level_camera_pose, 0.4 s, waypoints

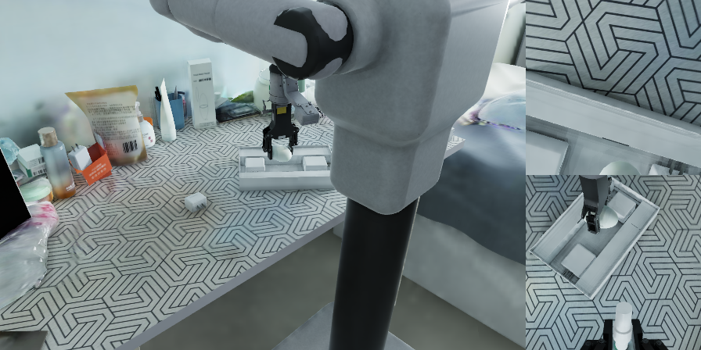R 185 379 1162, -44 83 -35, -63 0 78, 16. L 46 545 1001, 0 100 1, -92 1 -39, 51. Camera 613, 0 52 85, 100 0 0
R546595541456583465437500578016 L512636500500600501408501461051

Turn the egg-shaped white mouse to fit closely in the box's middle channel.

R546595541456583465437500578001 L511637500501600501400501495037
